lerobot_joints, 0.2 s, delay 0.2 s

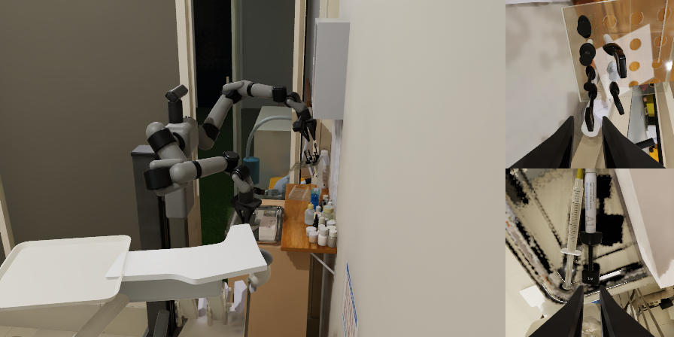R joints 51 105 86 -149 40 74 -75, 304 -250 47, -4 7 -100, 91 -42 -6, 13. L joints 35 151 84 -99 41 21 -75, 548 137 267, 34 0 -94, -89 33 -32, 23. Camera 487 -1752 810, -10 93 -34, 99 10 0
{"right_j1.pos": 51.0, "right_j2.pos": 105.4, "right_j3.pos": 85.8, "right_j4.pos": -149.2, "right_j5.pos": 39.8, "right_j6.pos": 73.7, "right_j7.pos": -74.7, "right_grip.pos": 15, "left_j1.pos": 34.7, "left_j2.pos": 151.1, "left_j3.pos": 84.5, "left_j4.pos": -98.8, "left_j5.pos": 41.1, "left_j6.pos": 20.5, "left_j7.pos": -74.8, "left_grip.pos": 26}

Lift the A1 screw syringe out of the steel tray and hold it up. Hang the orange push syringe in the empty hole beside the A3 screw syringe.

{"right_j1.pos": 54.1, "right_j2.pos": 106.1, "right_j3.pos": 84.4, "right_j4.pos": -148.2, "right_j5.pos": 41.4, "right_j6.pos": 72.2, "right_j7.pos": -69.1, "right_grip.pos": 15, "left_j1.pos": 36.4, "left_j2.pos": 152.6, "left_j3.pos": 84.2, "left_j4.pos": -98.7, "left_j5.pos": 40.9, "left_j6.pos": 20.9, "left_j7.pos": -72.8, "left_grip.pos": 26}
